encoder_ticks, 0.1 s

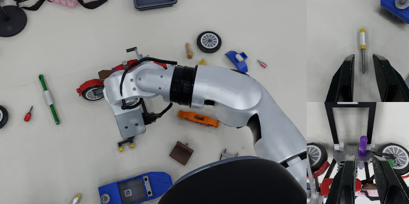R joints -90 -11 75 35 -33 -26 71, 328 53 70, 31 1 -95, -4 100 0, 19. L joints 53 58 23 -19 -27 -4 -48, 120 239 31, 45 -54 -71, -77 -64 0, 23. Camera 76 54 684, 33 -10 -94, -28 -96 0
1026,1926,2897,2441,1669,1758,2856,19,2654,2702,2315,1828,1746,1999,1501,23

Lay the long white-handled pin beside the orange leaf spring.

1026,1926,2897,2441,1669,1758,2856,20,2642,2701,2299,1824,1754,2006,1513,23
